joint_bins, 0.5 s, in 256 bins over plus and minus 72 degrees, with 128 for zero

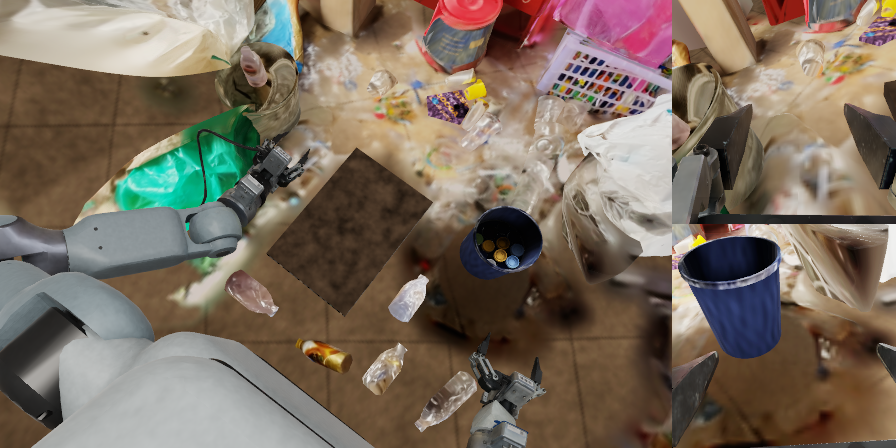R joints -103 65 29 110 21 -2 1, 377 -264 218, 89 13 -44, 14 -99 0, 101. L joints 78 -34 2 -103 -38 -3 -36, 469 353 238, 92 9 -38, -2 -96 -28, 60. Camera 141 6 1193, 23 17 -96, 59 -81 0

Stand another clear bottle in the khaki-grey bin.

128 128 128 128 128 128 128 255 127 145 139 120 155 130 165 150
